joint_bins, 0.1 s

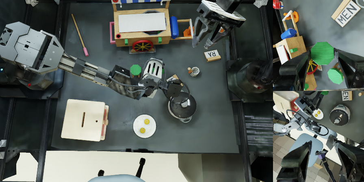R joints -30 -18 12 37 88 46, 19 -157 324, -47 39 -79, 14 -85 -50, 46. L joints -15 26 -1 49 59 -22, 13 -51 116, 56 -39 -73, -74 16 -65, 47. Camera -239 26 818, 22 1 -97, 2 -100 -1

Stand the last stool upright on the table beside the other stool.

128 128 128 128 128 128 197 133 125 131 117 119 129 157
